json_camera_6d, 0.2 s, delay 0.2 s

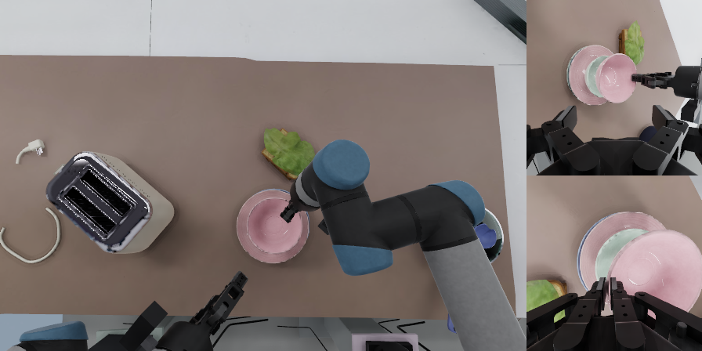R 74 71 698, -15 31 94, -65 68 -33, 6. L -62 204 518, 38 -34 86, 55 -67 -50, 85. Camera 875, 1 -15 -99
{"right": {"position": [0.074, 0.071, 0.698], "rotation": [0.741, 0.664, -0.101, -0.655, 0.679, -0.332], "gripper": 0.006}, "left": {"position": [-0.062, 0.204, 0.518], "rotation": [-0.742, -0.667, 0.065, 0.554, -0.665, -0.501], "gripper": 0.085}}

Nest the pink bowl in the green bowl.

{"right": {"position": [0.078, 0.075, 0.730], "rotation": [0.741, 0.667, -0.084, -0.648, 0.676, -0.352], "gripper": 0.000}, "left": {"position": [-0.062, 0.204, 0.518], "rotation": [-0.742, -0.667, 0.065, 0.554, -0.665, -0.501], "gripper": 0.085}}
